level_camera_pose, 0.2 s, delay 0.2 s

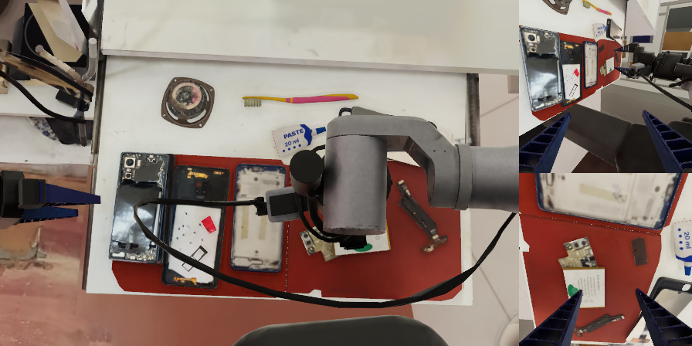R 120 1029 165, 0 100 2, -12 -2 99, 72. L -222 887 141, 87 49 8, 49 -87 4, 94. Camera 1080, 0 98 20, 100 0 0
R530757291500600502488498599072 L445722285587549508549413504094

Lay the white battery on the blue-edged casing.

R534759286500600502488498599078 L445722285587549508549413504095
